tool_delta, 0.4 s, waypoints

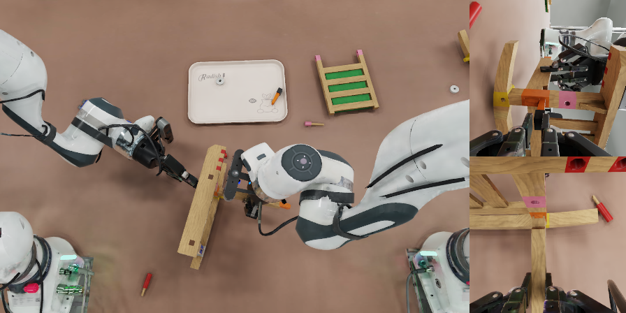R 16 954 240, -25 96 7, 23 -1 97, 16. L -138 947 283, 84 7 -54, 8 -100 -1, 12. Camera 1034, -2 94 35, 100 2 0

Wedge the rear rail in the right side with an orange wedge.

R500500500500500500484 L499500496501500500488
